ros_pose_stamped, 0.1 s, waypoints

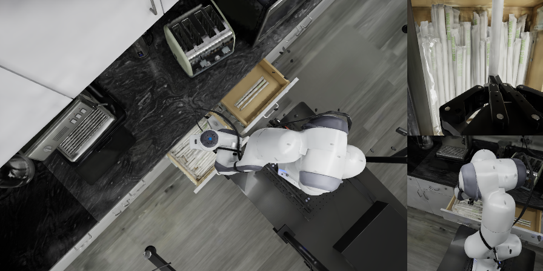R 377 249 -37, -1 0 -100, -100 -2 1, 4. Camera 342 318 1239, 7 -6 -100, -70 -72 0
pose: {position: {x: 0.3771, y: 0.2488, z: -0.0374}, orientation: {x: 0.715, y: -0.700, z: -0.002, w: 0.004}}
gripper: {position: 0.0038}

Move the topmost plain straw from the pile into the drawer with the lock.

pose: {position: {x: 0.3764, y: 0.2450, z: -0.0303}, orientation: {x: 0.718, y: -0.696, z: -0.003, w: 0.002}}
gripper: {position: 0.0000}
